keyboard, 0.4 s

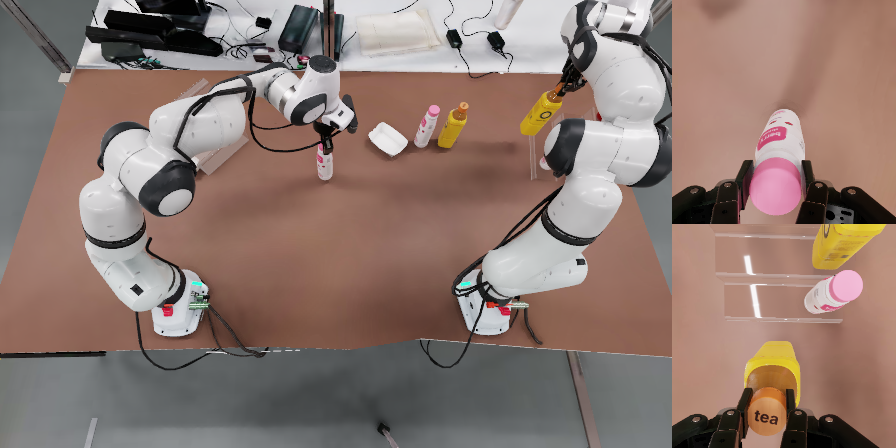R 755 894 816, 7 100 -3, -14 -2 -99, 31. L -28 996 656, 0 100 -1, 20 -1 -98, 41. Camera 1213, 1 94 35, 100 -1 0

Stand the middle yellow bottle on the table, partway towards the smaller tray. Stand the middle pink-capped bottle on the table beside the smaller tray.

R> a111 f11 s30 q5 x31 L> a75 w15 x40
